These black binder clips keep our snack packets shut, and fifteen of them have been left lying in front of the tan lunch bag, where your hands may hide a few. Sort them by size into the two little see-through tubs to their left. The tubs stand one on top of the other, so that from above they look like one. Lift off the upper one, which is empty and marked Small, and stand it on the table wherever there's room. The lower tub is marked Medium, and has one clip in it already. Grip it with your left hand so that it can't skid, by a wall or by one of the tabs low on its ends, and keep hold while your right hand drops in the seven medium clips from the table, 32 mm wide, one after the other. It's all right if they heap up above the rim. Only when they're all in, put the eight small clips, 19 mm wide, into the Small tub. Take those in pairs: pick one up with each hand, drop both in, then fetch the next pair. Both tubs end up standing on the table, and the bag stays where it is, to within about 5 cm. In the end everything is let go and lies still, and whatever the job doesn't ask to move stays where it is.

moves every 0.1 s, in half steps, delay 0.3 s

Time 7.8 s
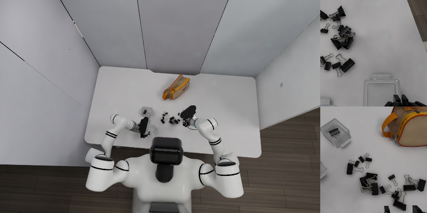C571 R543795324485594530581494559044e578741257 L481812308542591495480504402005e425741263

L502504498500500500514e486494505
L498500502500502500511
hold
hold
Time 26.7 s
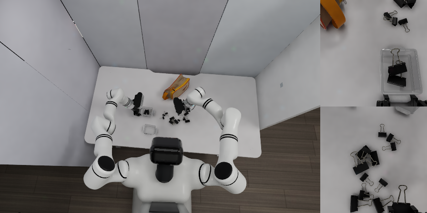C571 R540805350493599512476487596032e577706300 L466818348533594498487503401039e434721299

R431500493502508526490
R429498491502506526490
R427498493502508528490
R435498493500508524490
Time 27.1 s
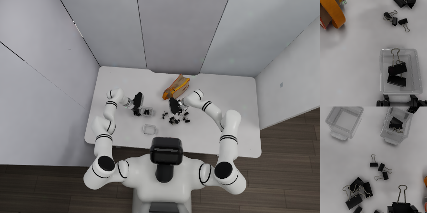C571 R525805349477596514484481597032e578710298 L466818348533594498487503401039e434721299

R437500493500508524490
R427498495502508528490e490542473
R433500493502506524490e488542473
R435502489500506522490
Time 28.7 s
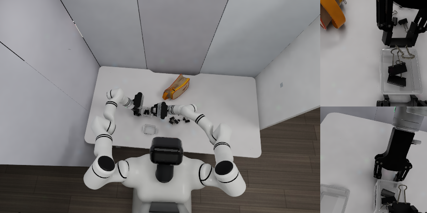C571 R487805346437574523508477597032e571727287 L466818347533594498487503401039e434721299

R492498503
R494502498500500502514
R498504500500500500508
R498502500498500500506
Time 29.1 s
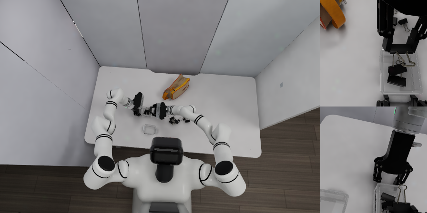C571 R484805346436572525510476597032e570727287 L466818347533594498487503401039e434721299

Re503492508
Re505492508
R502498504
R502498504
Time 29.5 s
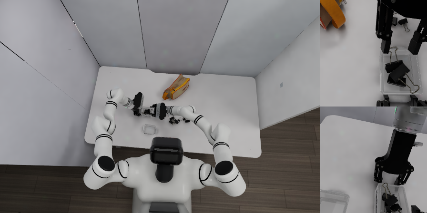C571 R484806345435572524510477597040e570727287 L466818347533594498487503401039e434721299

hold
hold
hold
hold
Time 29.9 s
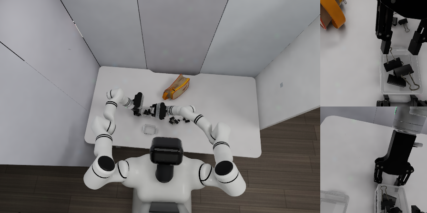C571 R484806346435572524510476597040e570726288 L466818347533594498487503401039e434721299

hold
R524488494494512496500
R547478487487526493500
R571488489489528487506
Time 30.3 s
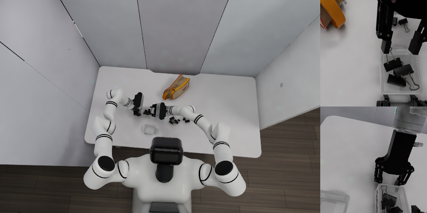C571 R484806345435572524510477597040e571726288 L466818347533594498487503401039e434721299

R577502490487528485506
R573508485485528485500
R567506483485530485500
R565506483485530485500
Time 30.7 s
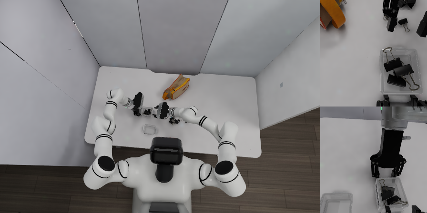C571 R492802342443578527526486595043e579724288 L466818347533594498487503401039e434721299

R563504485485528487500
R561504483483530487500
R559504484483530487500
R557504482483530487500e499508490
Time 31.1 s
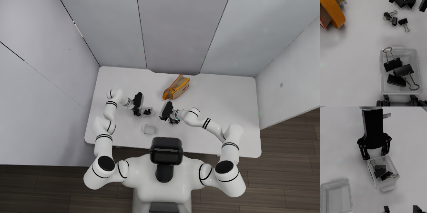C571 R504803338457586528546494589045e584723285 L466818347533594498487503401039e434721299

R559504484483530487500e497510492
R555506478481530487500
R555504478481530489500
R553502480483530489500
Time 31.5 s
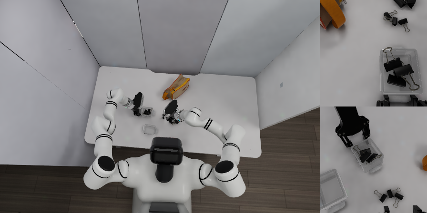C571 R516804335471592525564499577045e585724284 L466818347533594498487503401039e434721299

R555502482483530487500
R557500482483530487500
R559500480483530487500
R557502480483526489500
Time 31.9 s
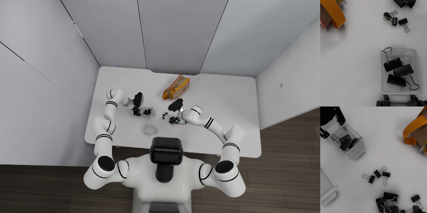C571 R527804331483597518580503560045e585724285 L466818347533594498487503401039e434721299

R549502484485522491500
R541500487489518493500e500504496
R523500492494512496500e498506494
R519504489494508496500
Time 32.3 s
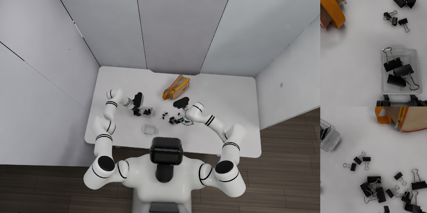C571 R539805327494599509591502542045e585722286 L466818347533594498487503401039e434721299

R519502491494508496500
R520500493496508496500
R516500495498508498500
R514500495498506498500
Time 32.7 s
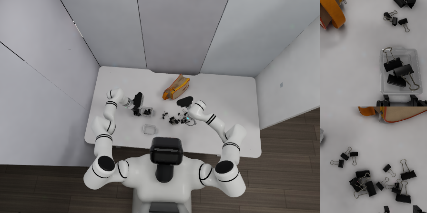C571 R544805325497600504594501535045e585723286 L466818347533594498487503401039e434721299

R514502495496506498500
R514502495496506498500
R512500495
R510500497498504498500
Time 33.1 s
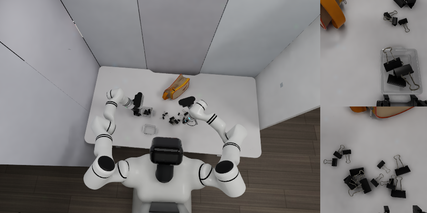C571 R547805324499600502595500530045e586722285 L466818347533594498487503401039e434721299

R506500498
hold
hold
hold
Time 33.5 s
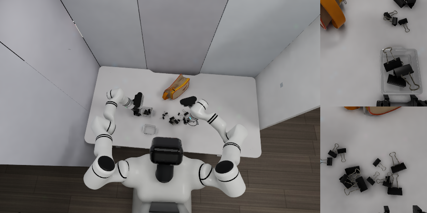C571 R549805324500600501596500527045e586722285 L466818347533594498487503401039e434721299

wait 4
R497522510
R494544523
R491548521
R491540515
R494532506
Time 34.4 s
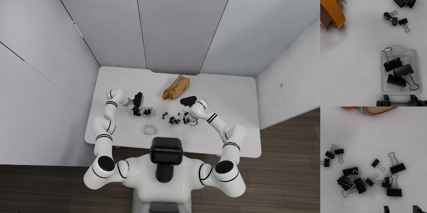C571 R549808325500600500596500526045e585723286 L466818347533594498487503401039e434721299

R496528504
R496522502
R498516502
R498512502
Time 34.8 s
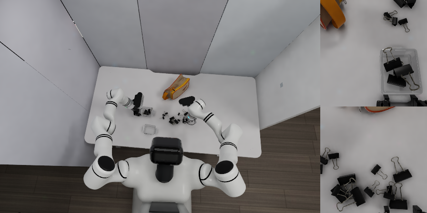C571 R548815327500600500596500526045e581724286 L466818347533594498487503401039e434721299

R500510500
R500506500500498500460
R502504500500498500460
R502502502500500500467
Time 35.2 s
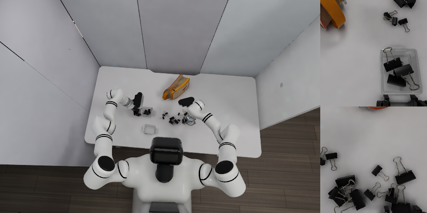C571 R548818328500600500596500526045e580725286 L466818347533594498487503401039e434721299

R500502502500500500469
R500502500500500500469
R500502500500500500469
R500490500
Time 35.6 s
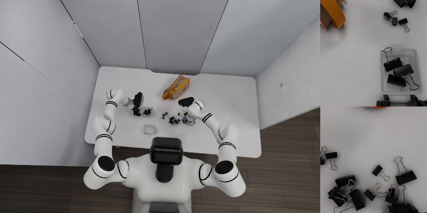C571 R548819328500600500596500527031e579725286 L466818347533594498487503401039e434721299

R500480500
R488462505
R477448510
R453444515
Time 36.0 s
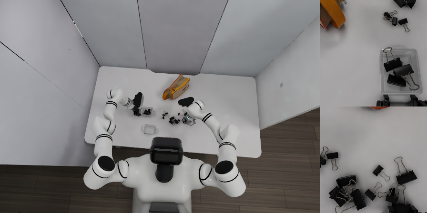C571 R547818327500600500596500527031e579725287 L466818347533594498487503401039e434721299

R443450516
R459472509
R486490503
hold
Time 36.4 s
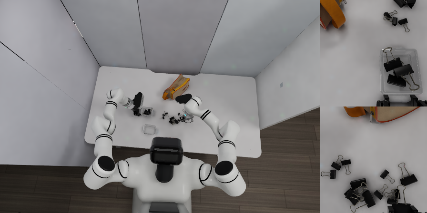C571 R541808329500600500597500526031e577722290 L466818347533594498487503401039e434721299

hold
hold
hold
hold
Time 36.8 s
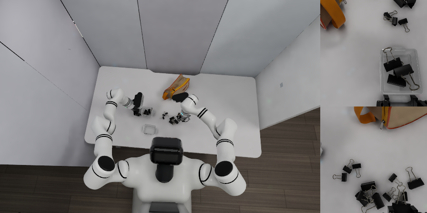C571 R537806330500600500596500527031e574720292 L466818347533594498487503401039e434721299

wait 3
R470498504502502506490
R439498511503504512490
R429498511503504514490
R428498509503506516490
R426498509505508518490
R424498510505508518490
R423498510505506518490
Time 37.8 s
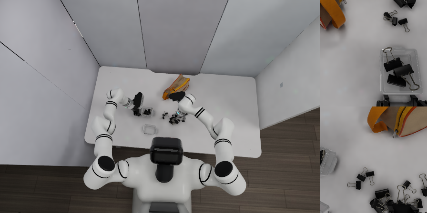C571 R527805332493600502597506524031e571721293 L466818347533594498487503401039e434721299

R423498510503506518490
R424496510503508518490
R424496510505508520490e486500501
R423498510505508520490e488500501
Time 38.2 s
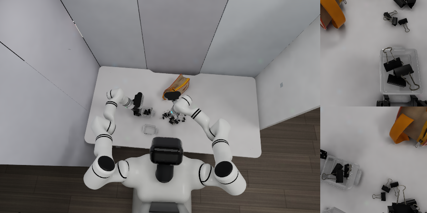C571 R513805335481598506597518518031e567722292 L466818347533594498487503401039e434721299

R427496511505508518490
R426496509503506518490
R430498507503506516490
R442498506503506512490
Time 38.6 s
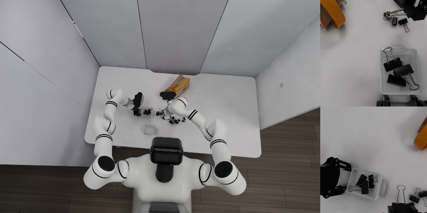C571 R498804337469594511595530513031e563723292 L466818347533594498487503401039e434721299

R452498504503502510490e488492507
R468498502503502508490e499486512
R476500506502502506490
R480504507502502504490
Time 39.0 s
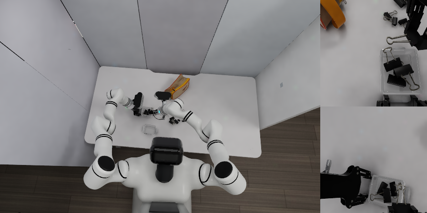C571 R486804339460591514592539510031e559724291 L466818347533594498487503401039e434721299

R478504502500502504490
R478502500
R482502501502500504490e499488510
R484502499e503488512
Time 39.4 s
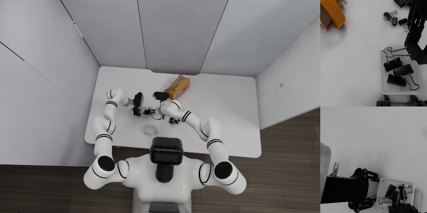C571 R481804340458589516591542508031e558722292 L466818347533594498487503401039e434721299

R488500507502502504490
R490502505
R492504499500500502514
R494504498500500502509
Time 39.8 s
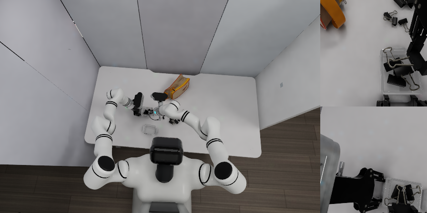C571 R478805340456588517590544508031e557721293 L466818347533594498487503401039e434721299

R496502498500500500507e501488510
Re503488510
R498496504
R500500502
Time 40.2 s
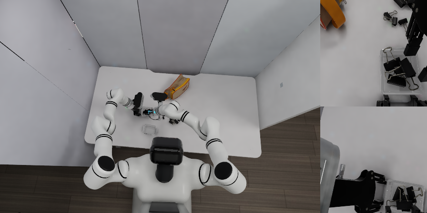C571 R477806340455588517589544508040e556721293 L466818347533594498487503401039e434721299

R502504496
hold
hold
hold
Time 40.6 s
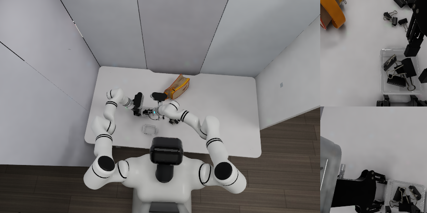C571 R477805340455588517589544508040e556720294 L466818347533594498487503401039e434721299

hold
R528490502500494496500
R556480500501490490500
R560486504501494490500
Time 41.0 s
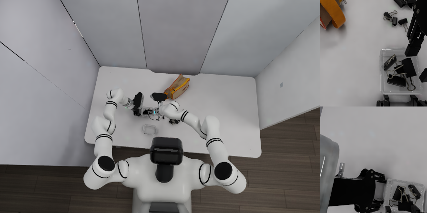C571 R477806340455588517589544508040e557719294 L466818347533594498487503401039e434721299

R562498503501492490500
R572504501501488488500
R580506500501488486500
R580504500501488484500
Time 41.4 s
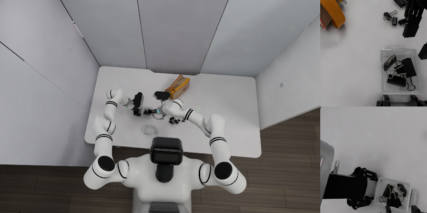C571 R485803340458590515591540514040e563718296 L466818347533594498487503401039e434721299

R580504500501488484500
R578504500501488484500
R580506500501488484500
R578504498503486484500
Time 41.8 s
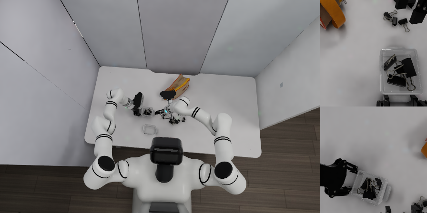C571 R500803339466593513592530523040e570715297 L466818347533594498487503401039e434721299

R578504498503486484500
R580504500501486486500
R580504500501488486500
R580504498501490484500
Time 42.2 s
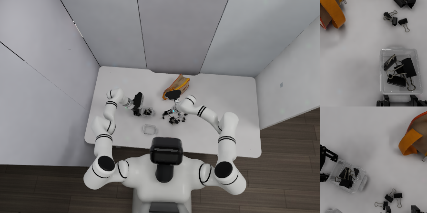C571 R515804339475596511592520533040e577713297 L466818347533594498487503401039e434721299

R578502498501488486500
R572502499501490488500e529502488
R560504498501492490500e523504486
R548504496501494492500
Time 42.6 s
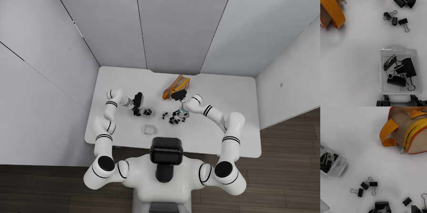C571 R530804339484598510590510543040e583710296 L466818347533594498487503401039e434721299

R532502500500496494500
R528502500500496494500
R524502498
R524502498500498496500
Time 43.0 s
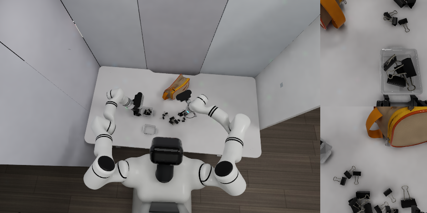C571 R541805339489599511588504548040e587710294 L466818347533594498487503401039e434721299

R522502498
R516502497500498498500
R516502497
R514502497500498498500
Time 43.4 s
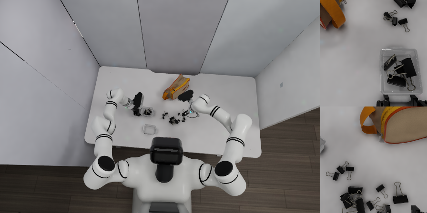C571 R545805339492599511587502549040e589709294 L466818347533594498487503401039e434721299

R514502499
R512502499500498498500
R510502499
R504502498
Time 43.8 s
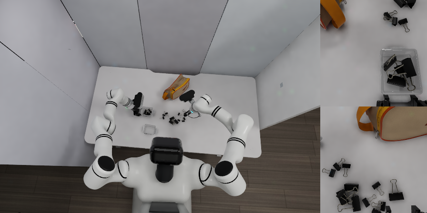C571 R547805339493599511586501550040e590709293 L466818347533594498487503401039e434721299

hold
hold
hold
R493520515
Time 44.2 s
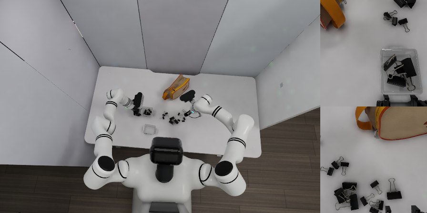C571 R549805339493599511586500551040e590709293 L466818347533594498487503401039e434721299

R484538529
R474542524
R473540514
R482534507
R486526505
R488520503
